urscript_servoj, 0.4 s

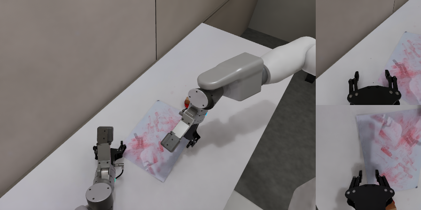R joints 70 28 -86 -95 2 63 65, 414 -21 48, 7 11 -99, 100 2 7, 37. L joints -30 32 31 -69 -16 14 -35, 608 160 52, 64 -59 -50, -71 -70 -9, 72. Camera 257 313 727, 39 -47 -79, -77 -64 0
servoj([1.2206, 0.4944, -1.5046, -1.6606, 0.0359, 1.0926, 1.1419]) # right
rq_move(124) # right
servoj([-0.5165, 0.5664, 0.5329, -1.2044, -0.2865, 0.2528, -0.6068]) # left
rq_move(0) # left

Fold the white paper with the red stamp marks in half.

servoj([1.3495, 0.3808, -1.6653, -1.5400, 0.0943, 1.0363, 1.2182]) # right
rq_move(127) # right
